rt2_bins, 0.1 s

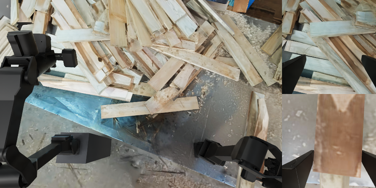R -81 -508 61, 24 -3 -97, -31 -95 -5, 68. L 353 311 265, 74 1 -67, 0 -100 -1, 86. Camera 10 -15 818, 31 0 -95, 2 -100 1

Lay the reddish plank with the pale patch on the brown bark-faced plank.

0 128 128 126 128 128 128 96 128 128 128 128 128 128 0
